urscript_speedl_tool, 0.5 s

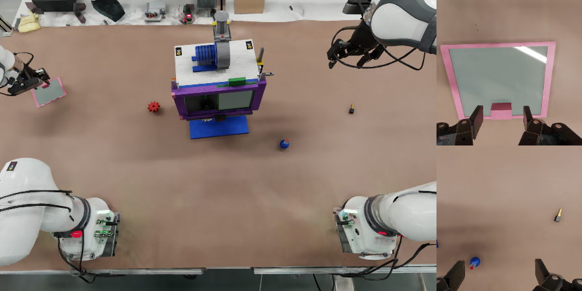R 410 604 498, 0 100 0, 100 0 1, 86. L -848 897 645, -15 96 23, -86 -1 -51, 53. Camera 935, -1 94 35, 100 1 0

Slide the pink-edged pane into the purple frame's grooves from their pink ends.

speedl(in_tool([0.000, 0.000, 0.000, 0.00, 0.00, 0.00]), a=5) # right
rq_move(0) # right
speedl(in_tool([0.000, -0.001, 0.005, 0.00, 0.00, 0.00]), a=5) # left
rq_move(100) # left
